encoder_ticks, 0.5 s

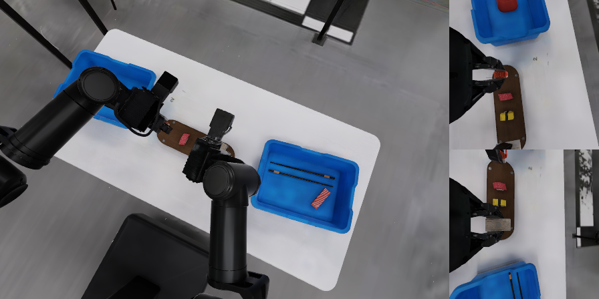R joints -40 -13 31 -71 -85 64 -62, 537 -107 85, 33 1 -94, 1 -100 -1, 35. L joints -55 1 -24 -43 65 80 53, 537 104 82, 14 7 -99, -14 -99 -9, 22. Camera 393 -204 820, 21 11 -97, 42 -91 -1
1598,1902,2398,1241,1082,2781,1339,35,1422,2055,1778,1554,2788,2960,2647,22

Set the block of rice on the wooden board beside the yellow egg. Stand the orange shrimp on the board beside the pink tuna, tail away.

1595,1897,2466,1262,1092,2715,1374,22,1427,2055,1744,1599,2860,2878,2686,9
